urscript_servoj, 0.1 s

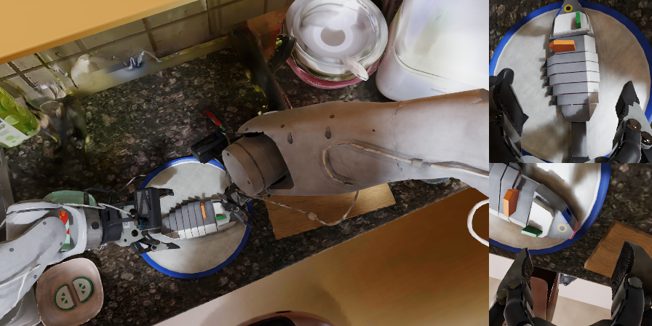R joints 40 -80 -54 -96 70 24 34, 404 -66 86, 4 13 -99, 29 -95 -11, 87. L joints -7 -49 34 -80 50 -39 28, 415 81 74, -8 -82 -57, -97 20 -14, 96. Camera 238 -5 812, 31 -12 -94, -35 -94 0
servoj([0.7024, -1.3902, -0.9385, -1.6840, 1.2229, 0.4183, 0.5862]) # right
rq_move(70) # right
servoj([-0.1211, -0.8589, 0.5985, -1.3988, 0.8804, -0.6766, 0.4953]) # left
rq_move(52) # left

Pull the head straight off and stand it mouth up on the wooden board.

servoj([0.7009, -1.2990, -0.9521, -1.7428, 1.0977, 0.2823, 0.5530]) # right
rq_move(69) # right
servoj([-0.1818, -0.8889, 0.5978, -1.4266, 0.9822, -0.6683, 0.4678]) # left
